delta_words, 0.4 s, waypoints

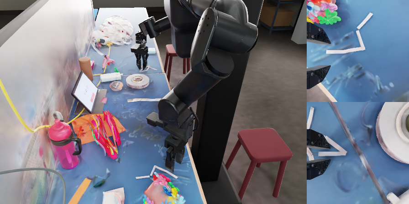R -80 801 1545, 0 100 0, -93 0 36, 23. L 87 756 623, 0 100 0, 62 0 78, 47. Camera 815, 0 58 81, 100 0 0

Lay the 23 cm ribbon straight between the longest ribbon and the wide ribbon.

R down 2 tipaway 0 close 8 L right 0 tipaway 0 open 1
